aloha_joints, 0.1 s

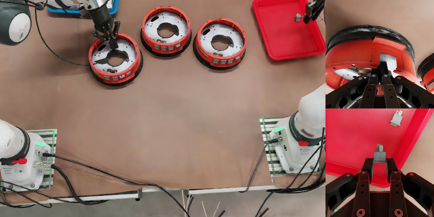R joints 11 9 -27 -132 1 134 -39, 471 -669 110, -11 -1 -99, 39 -92 -3, 24. L joints -34 33 7 -107 -33 117 -37, 435 181 48, -44 -23 -87, 49 -87 -2, 0. Camera -249 8 1085, 34 -2 -94, -7 -100 0
[-0.596, 0.569, 0.125, -1.869, -0.581, 2.038, -0.643, 0.00, 0.191, 0.151, -0.472, -2.303, 0.009, 2.342, -0.676, 0.29]

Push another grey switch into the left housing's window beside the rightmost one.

[-0.593, 0.600, 0.114, -1.905, -0.610, 2.109, -0.601, 0.00, 0.263, 0.039, -0.462, -2.423, -0.088, 2.363, -0.514, 0.00]
